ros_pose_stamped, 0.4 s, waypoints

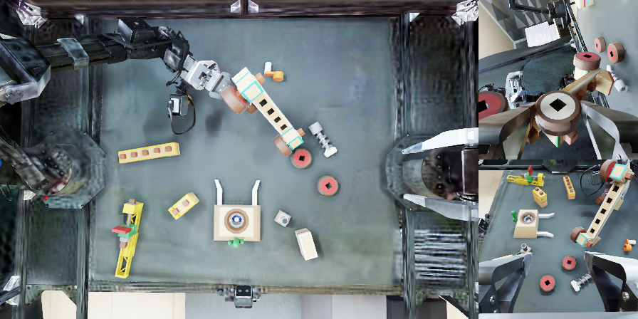R -4 -256 312, -1 78 -62, 100 1 0, 60. L 140 -3 168, -60 -80 -4, 25 -14 -96, 47. Camera -1 1 700, 4 2 -100, 1 -100 -2
right_pose: {position: {x: -0.0037, y: -0.2565, z: 0.3119}, orientation: {x: -0.633, y: -0.640, z: -0.307, w: 0.310}}
right_gripper: {position: 0.0600}
left_pose: {position: {x: 0.1400, y: -0.0033, z: 0.1682}, orientation: {x: -0.324, y: -0.644, z: 0.681, w: 0.125}}
left_gripper: {position: 0.0467}

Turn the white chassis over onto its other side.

right_pose: {position: {x: -0.0021, y: -0.2366, z: 0.3318}, orientation: {x: -0.699, y: -0.592, z: -0.250, w: 0.313}}
right_gripper: {position: 0.0519}
left_pose: {position: {x: 0.1317, y: -0.0053, z: 0.2106}, orientation: {x: -0.459, y: -0.547, z: 0.700, w: -0.007}}
left_gripper: {position: 0.0012}
